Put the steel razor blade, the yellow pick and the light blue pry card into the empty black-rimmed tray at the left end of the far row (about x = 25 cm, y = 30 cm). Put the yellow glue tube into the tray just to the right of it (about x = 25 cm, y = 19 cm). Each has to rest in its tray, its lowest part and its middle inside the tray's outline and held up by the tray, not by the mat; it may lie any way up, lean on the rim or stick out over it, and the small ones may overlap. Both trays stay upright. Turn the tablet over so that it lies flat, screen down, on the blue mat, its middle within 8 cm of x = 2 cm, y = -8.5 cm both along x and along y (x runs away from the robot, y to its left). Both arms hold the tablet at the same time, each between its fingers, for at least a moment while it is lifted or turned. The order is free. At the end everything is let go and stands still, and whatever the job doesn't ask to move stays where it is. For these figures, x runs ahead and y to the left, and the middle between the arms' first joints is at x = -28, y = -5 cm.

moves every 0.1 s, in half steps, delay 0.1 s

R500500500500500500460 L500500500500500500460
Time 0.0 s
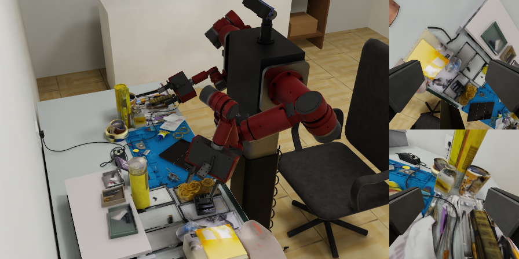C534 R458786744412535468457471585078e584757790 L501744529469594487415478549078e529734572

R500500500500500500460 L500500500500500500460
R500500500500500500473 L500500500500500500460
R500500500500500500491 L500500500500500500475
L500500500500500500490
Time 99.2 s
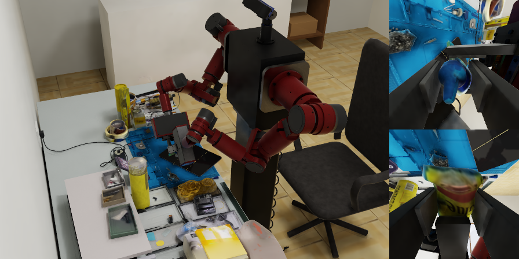C534 R480788636524571433594500534038e499767732 L480786636476571567476429566030e556767593

L500500500500500500493
L500500500500500500493
L500500500500500500493
L500500500500500500493
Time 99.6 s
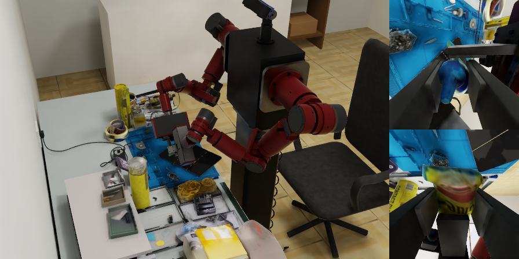C534 R480788636524571433594500534038e499767732 L480786636476571567476429567025e556767593

L500500500500500500495
L500500500500500500507
hold
hold
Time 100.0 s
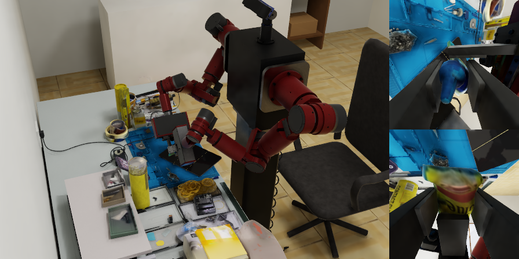C534 R480788636524571433594500534038e499767732 L480786636476571567476429567025e556767593

hold
hold
R500500500500500500517
R500500500500500500517
hold
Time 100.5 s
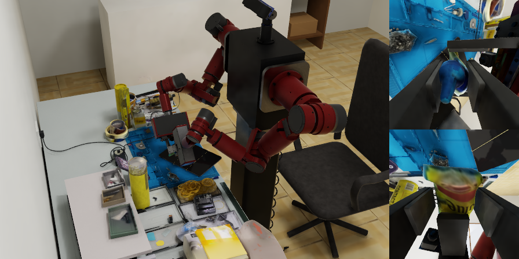C534 R480788636524571433594500534052e499767732 L480786636476571567476429567025e556768593

hold
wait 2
R497490509
R493478521
R487468529
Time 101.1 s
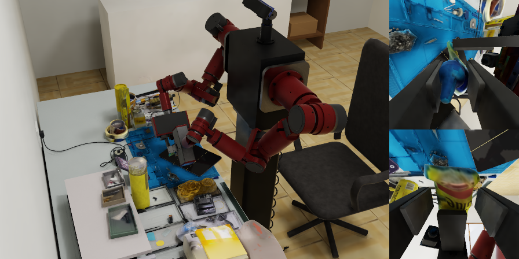C534 R480786637524571434594500534054e499767732 L480786636476571567476429567025e556768593

R485462535
R491478520
R494496504
R497500501
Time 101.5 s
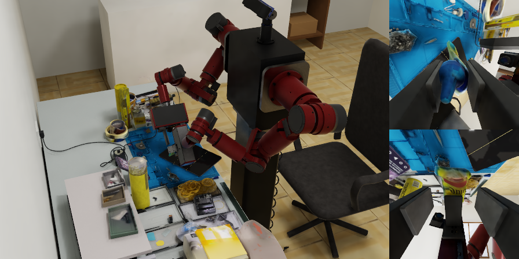C534 R478781643524571433594500534054e496767734 L480786636476571567476429567025e556768593

hold
L497502497498496499500e500500500
L492508487497488497500e504502501
L487516472496476494500e509506505
L481522459493464491500e514508507
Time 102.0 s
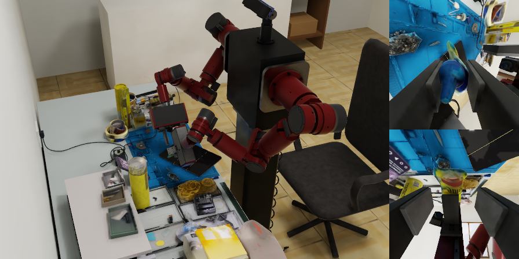C534 R478781643524571433594500534054e496767734 L478788632471573562467432565025e557768594

L478526450491456488500e518510509
L476524436493448491500e522512510
L478522424492442493500e528514512
L483518417494438494500e528512512
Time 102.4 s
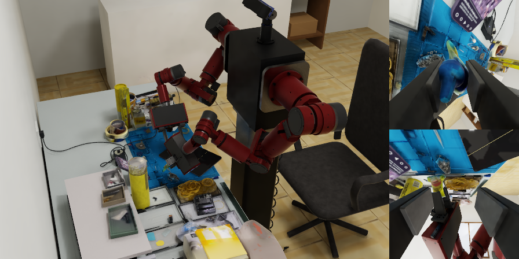C534 R478781643524571433594500534054e496767734 L472792620457578545442438553025e561770596

L489512411495436496500e529512513
L495504407496434501500e531512513
L500498406498434506500e533512514
L509492410499440508500e531510513
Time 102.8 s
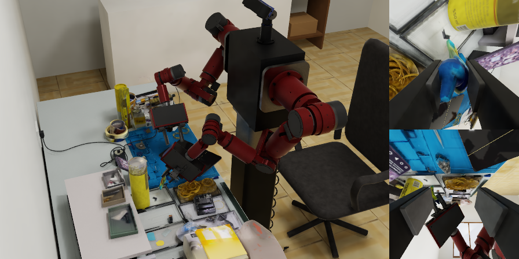C534 R478781643524571433594500534054e496767734 L470793599442580515422440519025e567773598

L516486414499444508500e529508515
L518484421499448510500e525506513
L517482434499458510500e522506510
L519484447499466510500e518504509
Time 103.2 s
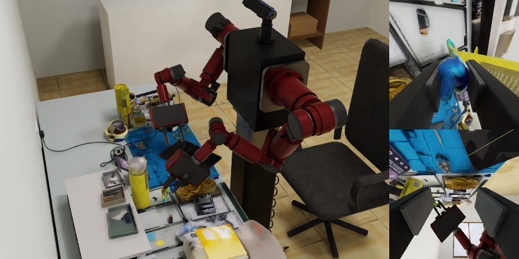C534 R478781643524571433594500534054e496767734 L473790580435575487426434486025e573775601

L513486462499476508500e515504505
L509494480501488504500e508502503
L503498492e504500501
hold
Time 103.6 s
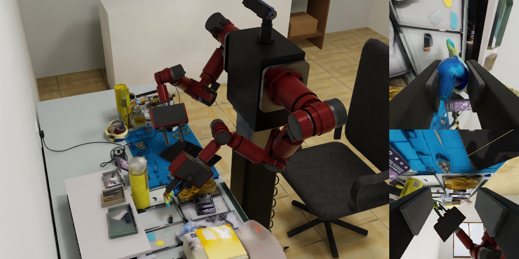C534 R478781643524571433594500534054e496767734 L475787573434571477433430476025e576775602

hold
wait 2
L489506496e494498498
L460522488496500501500e482496491
L431540479493500502500e468494482
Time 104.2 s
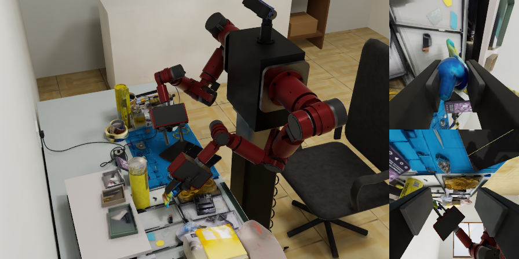C534 R478781643524571433594500534054e496767734 L472789572434571477433430476025e574775601

L420558474e460490475
L425566471e458488474
L443562475503498499500e465488479
L466540483e477490487
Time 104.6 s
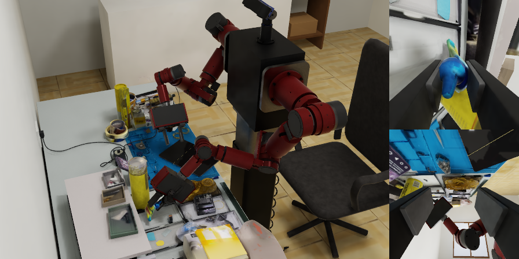C534 R478781643524571433594500534054e496767734 L457802567433570475434429477025e568773597

L487512493e489496494
hold
hold
hold
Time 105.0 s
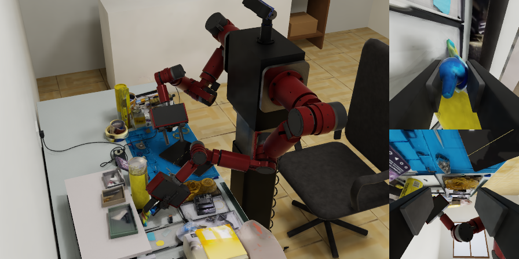C534 R478781643524571433594500534054e496767734 L454805566434571475433429476025e565772596

hold
L500500500502500501521
L500500500502500501521
L500500500500500500508
hold
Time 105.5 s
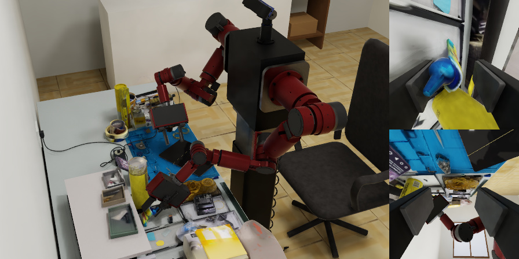C534 R478781643524571433594500534054e496767734 L454805566433571476434429476046e565772596

hold
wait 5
L508492503e504502501
L526466509496502499500e516506508
L550442520e528510516
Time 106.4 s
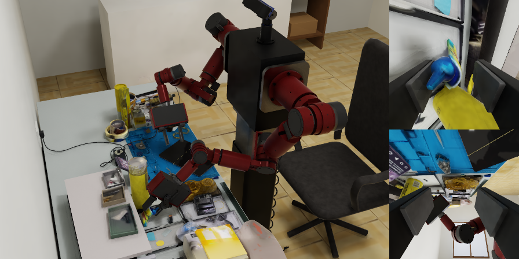C534 R478781643524571433594500534054e496767734 L455803566434571476433429476046e566773596

L571432528e540512525
L581438529e544512526
L576454525506500500500e537508522
L550476516507500498500e522504514
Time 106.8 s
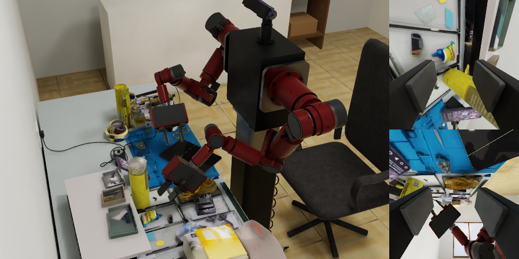C534 R478781643524571433594500534054e496767734 L471789571434571476433430477046e573775600

L517492506e509502505
hold
hold
hold
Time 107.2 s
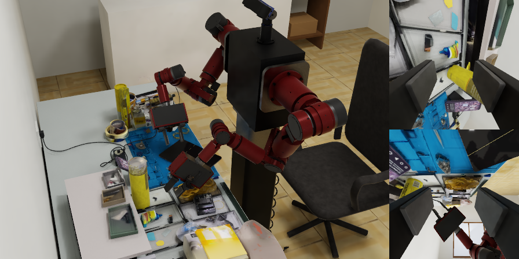C534 R478781643524571433594500534054e496767734 L475787573434572477432430476046e575775602

hold
R502500501501502498500e499500502
R502500507499506491500e499504510
R501502515497510484500e499510521
R502504524498514476500e499512533
R503502533499520468500e497516544
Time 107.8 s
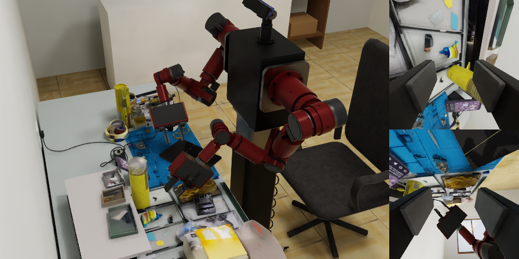C534 R478781645527567431595491529054e496768738 L475787573434572477432430476046e575775602

R502500541499524461500e498518552
R504498548499524455500e501518562
R503496556500526451500e502518571
R506490561502528448500e506516579
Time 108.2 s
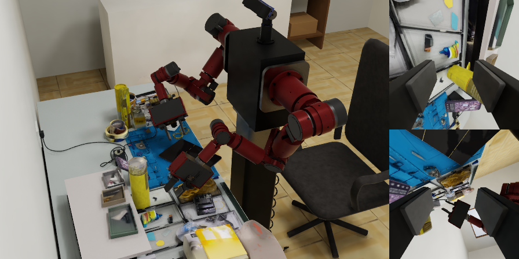C534 R480780654534556425591461512054e496772750 L475787573434572477432430476046e575775602

R508484567502528446500e508514584
R511480570503528444500e513510588
R514476573505526440500e516504591
R517470576507522439500e516498591
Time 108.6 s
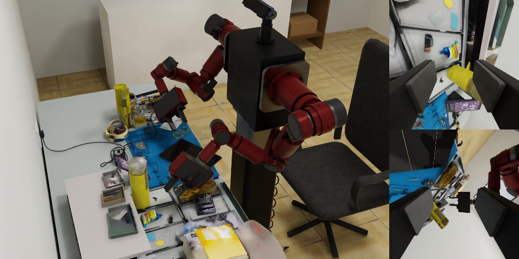C534 R482774667539541417566425495054e498774768 L475787573434572477432430476046e575775602

R520464575509520439500e518492592
R522462574508520441500e523488591
R526460571508516441500e526484588
R527458567509512444500e524478581
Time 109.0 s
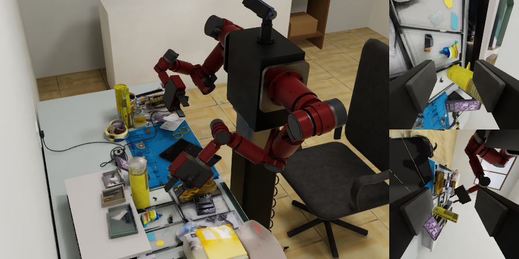C534 R488764685543523413516403483054e503772789 L475787573434572477432430476046e575775602

R527456561513510447500e524474575
R530458553511508451500e523472568
R530460547510506455500e522472563
R528466542510504459500e519472554
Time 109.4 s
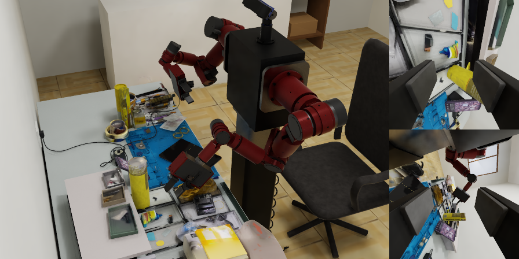C534 R494754695544513411482405476054e507768802 L475787573434572477432430476046e575775602

R524470534510504465500e516474544
R518474526508502473500e513478534
R515482518507500481500e507484522
R509490510504500489500e506490513
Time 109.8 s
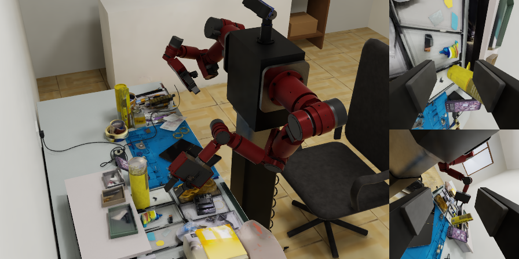C534 R499748702545508411459413471054e510763810 L475787573434572477432430476046e575775602

R503496503e502496505
hold
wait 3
L500500500499500502500e504502499
L498500495495504502500e507504498
